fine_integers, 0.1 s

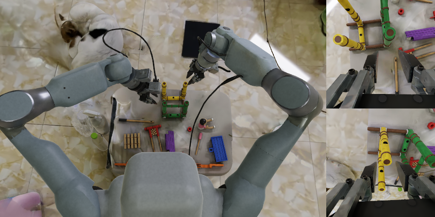R 537 -128 210, -5 32 -94, -99 -14 1, 33. L 445 20 207, -3 -43 -90, -99 10 -2, 33. Camera -4 -2 1285, 35 -1 -94, -1 -100 0
53670,-12839,21044,-21869,19105,3773,3341,44521,1953,20716,18695,-20759,4369,3305

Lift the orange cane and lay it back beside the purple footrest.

53675,-12821,21042,-21871,19106,3768,3413,37554,2268,17880,18509,-20496,4469,3387
